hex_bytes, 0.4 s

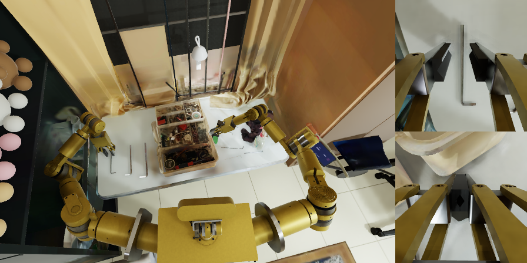R 96 1288 724, -51 84 19, 36 0 93, 0. L -546 1287 562, -3 100 -7, 99 4 16, 26. Camera 1322, 0 87 49, 100 0 0

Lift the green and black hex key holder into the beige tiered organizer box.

7E58128A1800800800FFF739A1B5867F67CD688B3E
